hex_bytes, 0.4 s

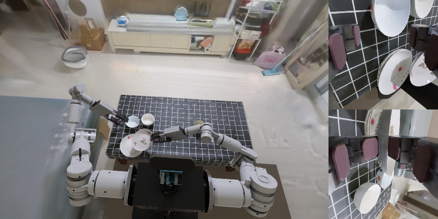R -84 1243 514, -85 53 2, -53 -85 2, 17. L -336 1285 690, 62 78 -11, 77 -63 -14, 99. Camera 1388, 1 84 54, 100 -1 0

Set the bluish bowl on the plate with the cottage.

8798F7B807F185D7CFD729958288228CC8287BA018
